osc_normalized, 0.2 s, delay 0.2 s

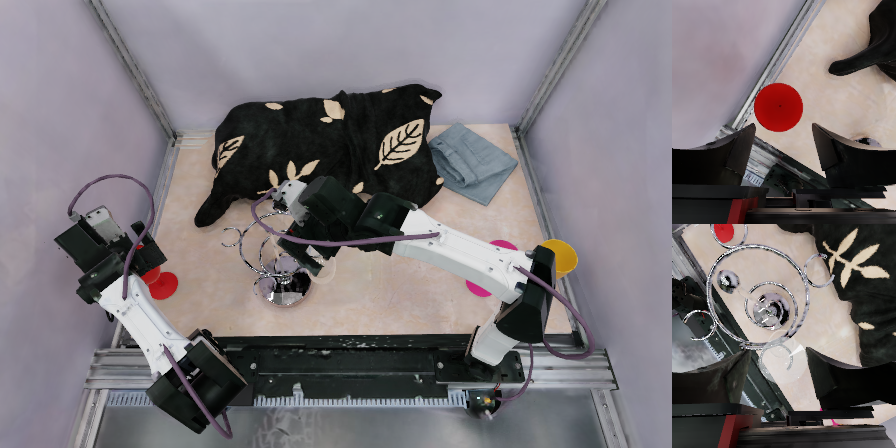R 201 64 254, 33 59 -74, 87 -49 -1, 88. L 192 469 188, 59 37 -71, 55 -84 2, 88. Camera -155 -8 959, 50 3 -87, 0 -100 -3

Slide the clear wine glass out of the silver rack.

[0.001, 0.001, 0.006, 0.000, 0.000, 0.000, -0.91, 0.005, -0.012, 0.003, -0.009, -0.010, -0.013, -1.00]
